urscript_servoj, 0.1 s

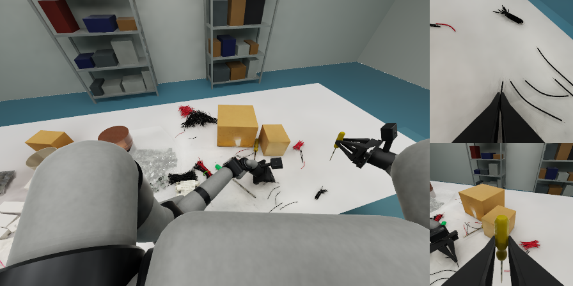R joints -17 99 -56 -100 80 -48 -40, 449 -389 241, 80 58 -18, 59 -81 -1, 17. L joints -2 3 -41 -86 -29 14 -60, 415 -199 20, -12 -78 -61, -99 15 1, 2. Torso joints 670. Base. Camera 61 58 631, 69 1 -73, 2 -100 1
servoj([-0.3033, 1.7241, -0.9719, -1.7410, 1.3977, -0.8358, -0.6959]) # right
rq_move(207) # right
servoj([-0.0317, 0.0492, -0.7141, -1.4953, -0.5023, 0.2502, -1.0523]) # left
rq_move(250) # left
set_torso([0.670])
set_base([0.000, 0.000, 0.0000])

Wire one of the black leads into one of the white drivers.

rq_move(255) # right
servoj([-0.0317, 0.1149, -0.7209, -1.6157, -0.4716, 0.3050, -1.0739]) # left
rq_move(255) # left
set_base([0.000, 0.000, 0.0006])
